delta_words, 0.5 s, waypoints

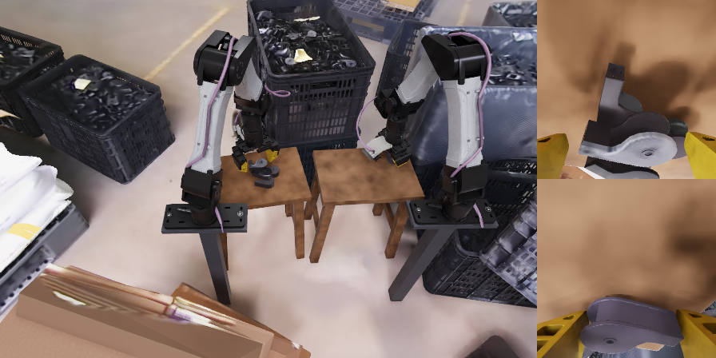R 405 911 843, 16 98 8, -43 0 90, 62. L -37 890 788, 8 99 -15, 88 0 48, 83. Camera 1332, 0 78 63, 100 0 0

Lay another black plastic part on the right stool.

R left 2 up 13 near 2 open 26 L right 1 up 23 near 1 tipaway 0 close 26
